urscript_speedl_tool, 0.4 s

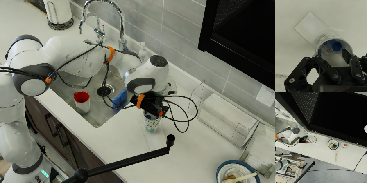R 69 1095 785, -2 100 -1, -83 -1 56, 54. Camera 1203, 0 76 65, 100 0 0

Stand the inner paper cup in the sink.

speedl(in_tool([-0.001, -0.001, 0.000, 0.00, 0.00, 0.00]), a=5)
rq_move(91)
